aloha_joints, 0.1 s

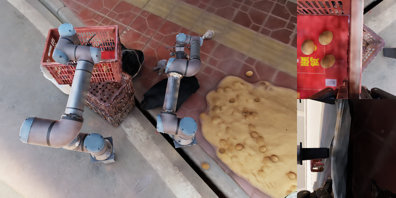R joints 69 -10 28 -46 -99 87, 601 -436 114, -87 15 -47, 46 -12 -88, 71. L joints 72 -98 87 -79 -91 -101, 443 290 598, -1 0 -100, -99 11 1, 12. Camera -346 24 1650, 42 -8 -90, -18 -98 0
[1.254, -1.712, 1.527, -1.378, -1.583, -1.767, 0.14, 1.203, -0.175, 0.480, -0.805, -1.733, 1.525, 0.81]

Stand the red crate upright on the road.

[1.254, -1.713, 1.516, -1.375, -1.583, -1.767, 0.00, 1.203, -0.175, 0.480, -0.805, -1.733, 1.525, 0.83]
